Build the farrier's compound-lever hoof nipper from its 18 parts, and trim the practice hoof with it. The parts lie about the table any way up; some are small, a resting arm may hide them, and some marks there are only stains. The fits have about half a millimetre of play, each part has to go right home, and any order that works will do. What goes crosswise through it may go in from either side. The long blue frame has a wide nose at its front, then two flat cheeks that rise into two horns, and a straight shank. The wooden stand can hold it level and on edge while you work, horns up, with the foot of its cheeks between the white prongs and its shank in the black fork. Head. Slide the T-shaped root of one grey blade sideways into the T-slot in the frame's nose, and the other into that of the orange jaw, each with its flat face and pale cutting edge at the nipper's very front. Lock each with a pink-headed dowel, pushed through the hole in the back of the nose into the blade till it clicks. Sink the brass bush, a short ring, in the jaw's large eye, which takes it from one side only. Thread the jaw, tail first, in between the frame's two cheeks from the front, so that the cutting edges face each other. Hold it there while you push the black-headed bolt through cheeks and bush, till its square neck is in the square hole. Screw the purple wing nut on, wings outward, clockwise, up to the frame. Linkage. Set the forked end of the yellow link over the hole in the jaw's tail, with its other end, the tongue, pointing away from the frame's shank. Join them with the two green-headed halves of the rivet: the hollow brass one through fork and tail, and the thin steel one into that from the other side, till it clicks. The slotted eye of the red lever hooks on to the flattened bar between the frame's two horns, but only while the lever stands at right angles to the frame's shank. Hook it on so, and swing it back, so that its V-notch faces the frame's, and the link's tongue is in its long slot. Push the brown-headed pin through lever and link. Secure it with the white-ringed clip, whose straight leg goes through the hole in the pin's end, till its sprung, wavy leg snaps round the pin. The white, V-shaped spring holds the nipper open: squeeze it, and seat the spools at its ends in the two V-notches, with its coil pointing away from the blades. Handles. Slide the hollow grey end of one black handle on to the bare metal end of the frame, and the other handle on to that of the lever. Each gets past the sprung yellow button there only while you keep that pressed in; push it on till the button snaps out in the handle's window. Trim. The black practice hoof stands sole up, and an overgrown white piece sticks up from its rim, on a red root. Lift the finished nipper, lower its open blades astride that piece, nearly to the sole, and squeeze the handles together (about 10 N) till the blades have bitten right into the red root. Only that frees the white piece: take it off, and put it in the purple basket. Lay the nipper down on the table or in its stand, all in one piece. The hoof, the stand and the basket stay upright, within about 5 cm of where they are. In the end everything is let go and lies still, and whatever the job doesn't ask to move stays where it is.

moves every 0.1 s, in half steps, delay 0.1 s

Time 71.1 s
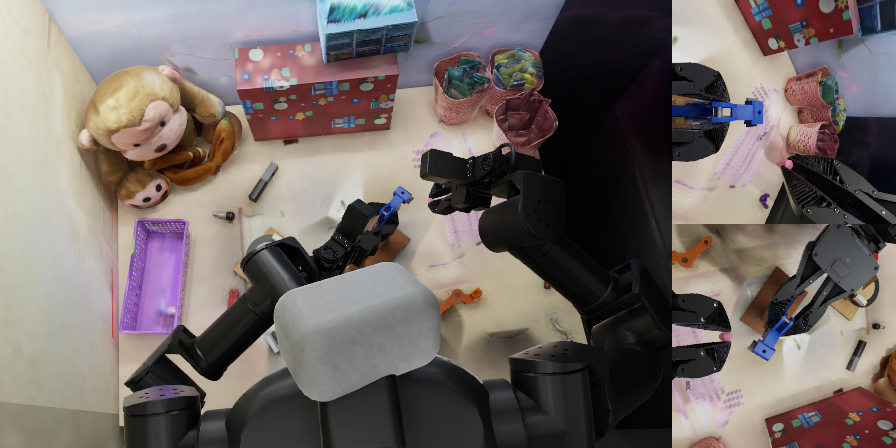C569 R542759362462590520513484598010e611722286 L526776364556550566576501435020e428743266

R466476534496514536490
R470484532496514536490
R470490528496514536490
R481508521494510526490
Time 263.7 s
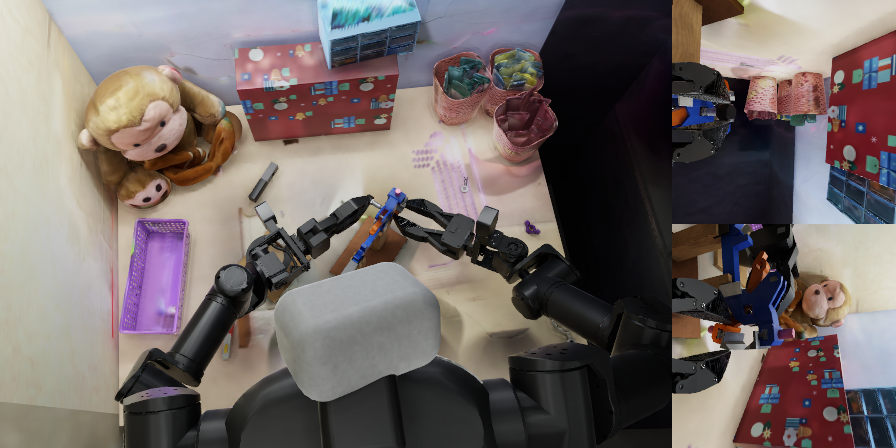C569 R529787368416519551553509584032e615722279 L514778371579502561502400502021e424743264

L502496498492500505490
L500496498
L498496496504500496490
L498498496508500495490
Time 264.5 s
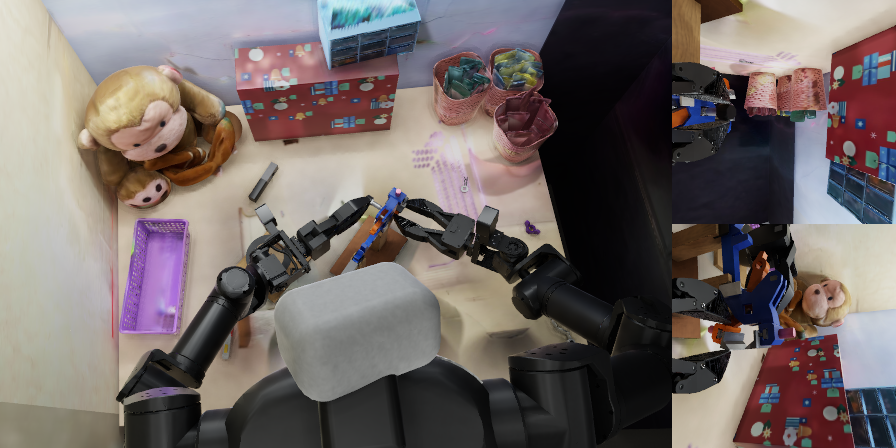C569 R529787368416519551553509584032e615722279 L514778370579497561498400497020e425743264

L504502502498500502490
L504500502494500506490
L502496498494500506490
L500498496494500504490
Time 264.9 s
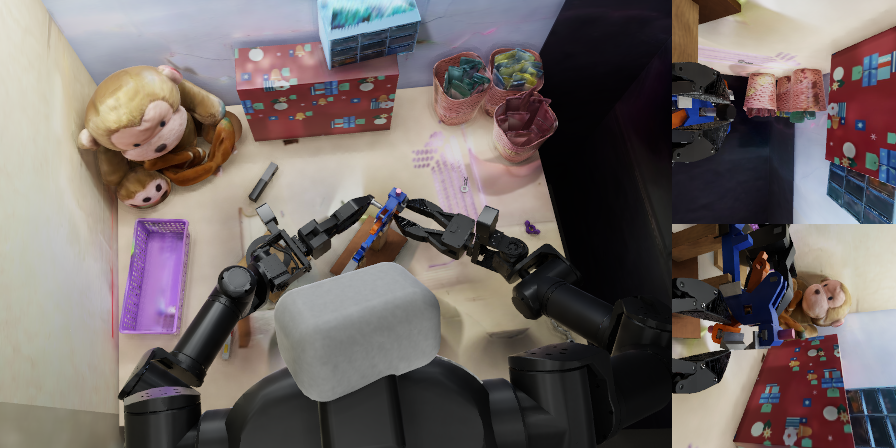C569 R529787368416519551553509584032e615722279 L515779371579499561500400499021e425743264

hold
hold
hold
hold
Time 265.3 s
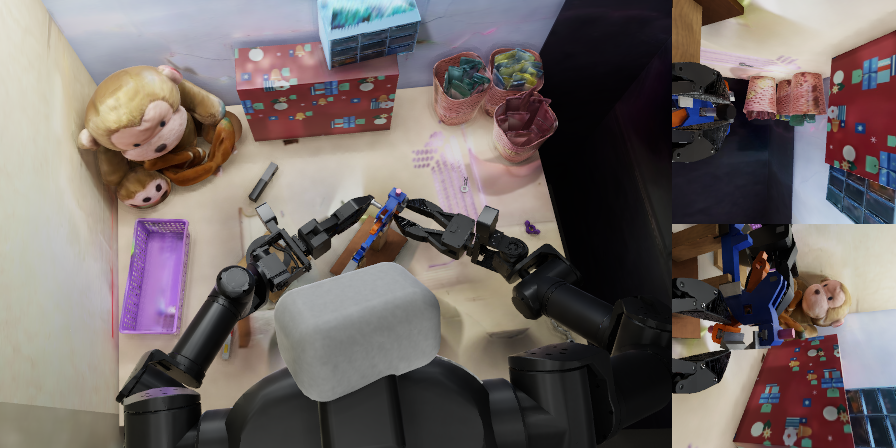C569 R529787368416519551553509584032e615722279 L515779371579501561501400501021e425744263

L500500500
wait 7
L498500502
hold
hold
hold
hold
hold
L502500500
L506500496
L508502497
L510500495
L500500500
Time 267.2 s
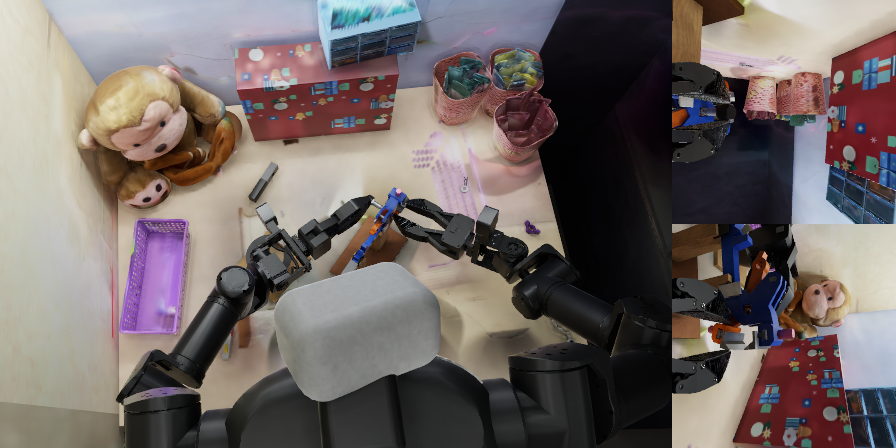C569 R529787368416519551553509584032e615722279 L515779371579501561501400501021e425744263

hold
hold
hold
hold
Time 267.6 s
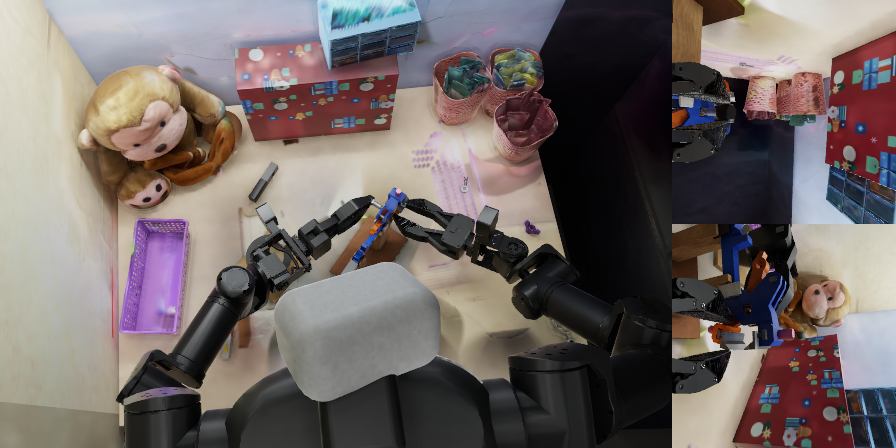C569 R529787368416519551553509584032e615722279 L515779371579501561501400501021e425744263

L502502498496500504490
L500504498490500507490
L500502500492500505490
L502500502
L502500502502498498490
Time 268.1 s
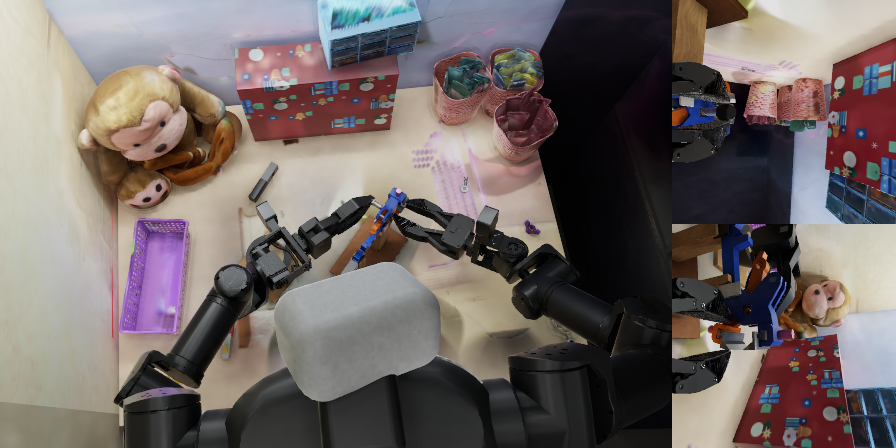C569 R529787368416519551553509584032e615722279 L515779371579506561504400505021e424743263

L502498502508498497490
L500498500510500493490
L500498500511500491490
L500500498508500495490
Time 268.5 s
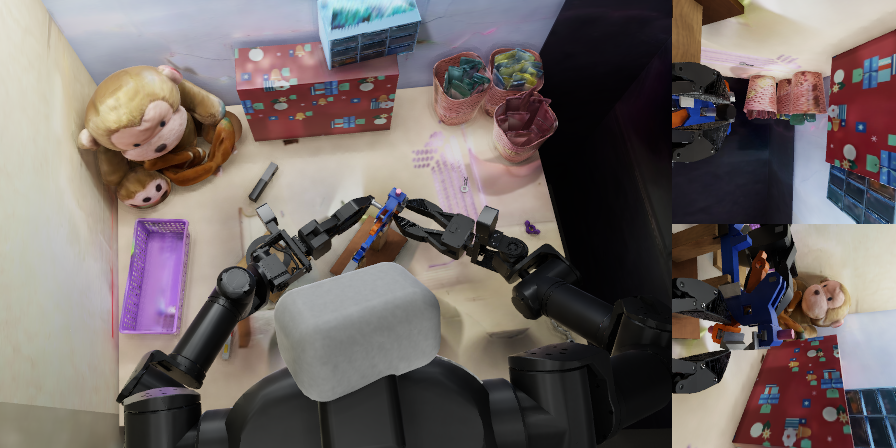C569 R529787368416519551553509584032e615722279 L515778370579499561500400499020e425744263

L502502498506500496490
L502504500498500500490
L504504500492500503490
L502500500494500506490
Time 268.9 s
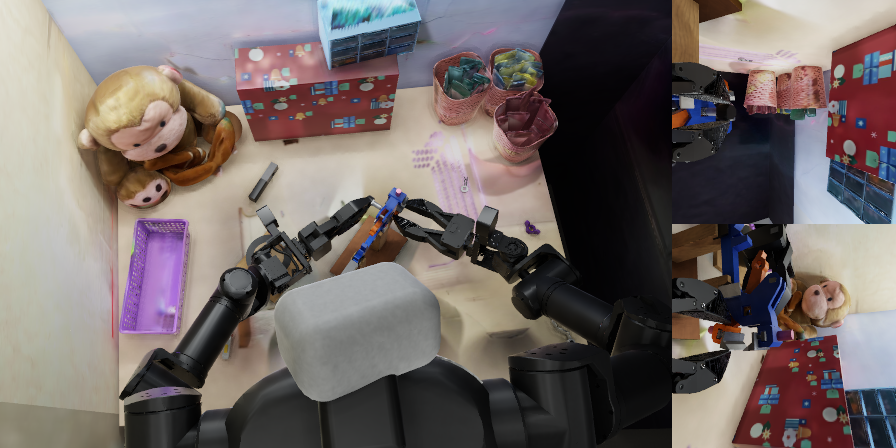C569 R528787368416519551553509584032e615722279 L515779370579497561498400497020e426744264

L502500500494500506490
L502500500496500504490
hold
hold
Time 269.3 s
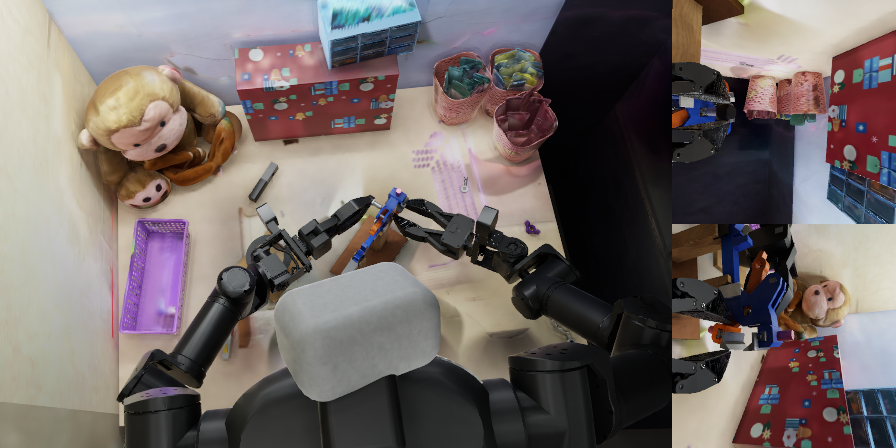C569 R528787368416519551553509584032e615722279 L515779371579501561501400500021e425744263

hold
L500500500
hold
hold
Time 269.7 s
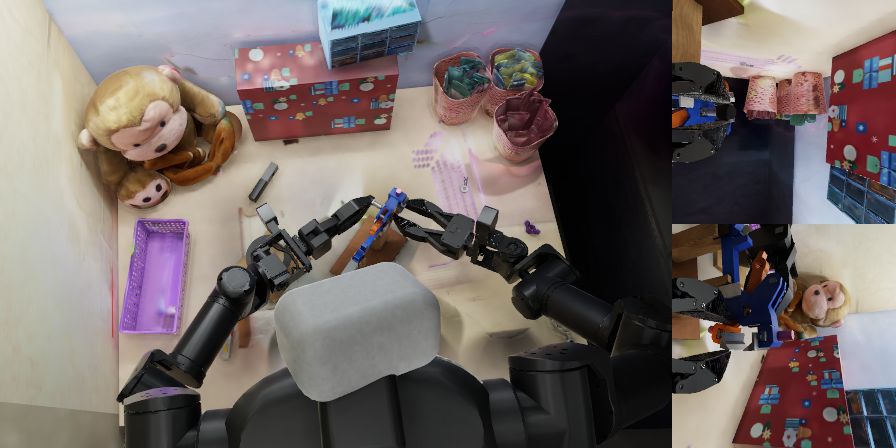C569 R528787368416519551553509584032e615722279 L515779371579501561501400500021e425744263

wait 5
R502500500
R500498500
hold
hold
hold
hold
L500500500508500495490
L502500502515500491490
L502502502508500493490
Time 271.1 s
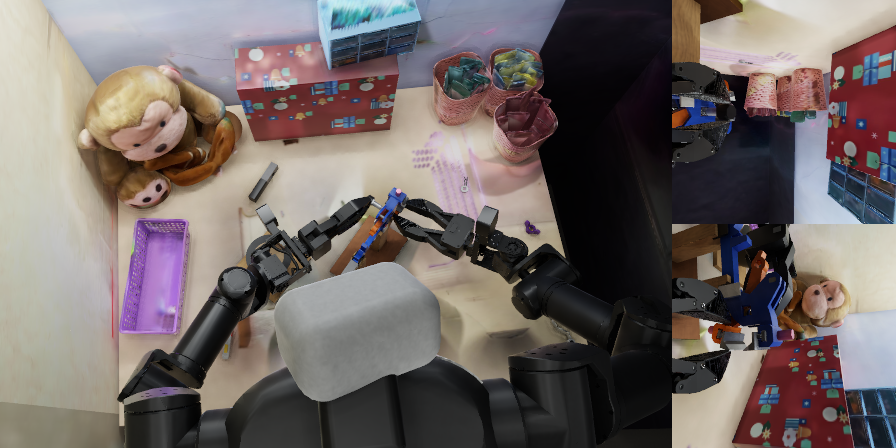C569 R528787368416519551553509584032e615722279 L515778370579497561498400496021e425744264

L502500502
L502498498496500504490
L500500496490500507490
L498500496485500509490
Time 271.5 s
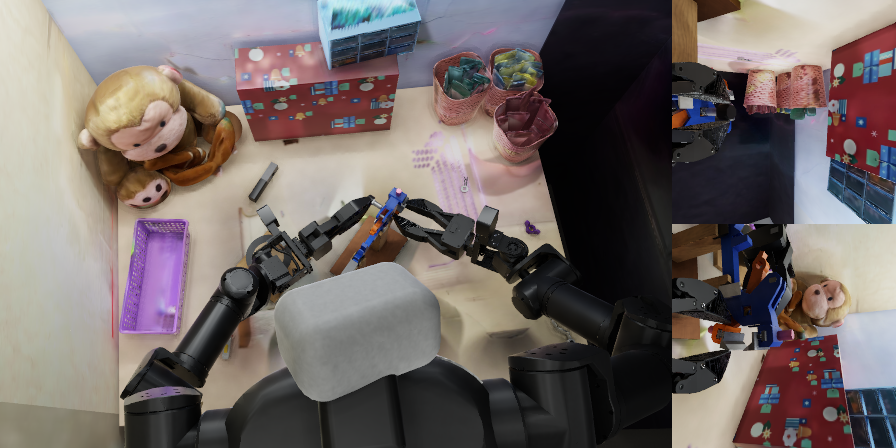C569 R529787368416519551553509584032e615722279 L515779371579497562498400497021e426744264

L500502498483500511490
L502502498487502509490
L502502500494502506490
L502500500502500500490
